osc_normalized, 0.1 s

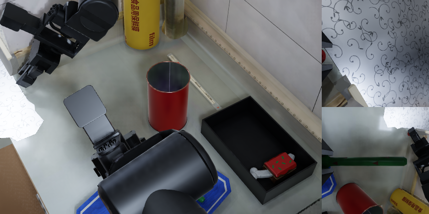R 282 36 160, 26 68 -69, 96 -8 28, 18. L 230 421 31, -55 32 -77, 50 87 0, 24. Camera 90 -409 829, 35 55 -76, 85 -53 0

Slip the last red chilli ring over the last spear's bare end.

[0.042, -0.036, 0.013, 0.071, 0.032, 0.050, 1.00, 0.052, -0.118, 0.099, -0.067, -0.020, 0.091, 1.00]
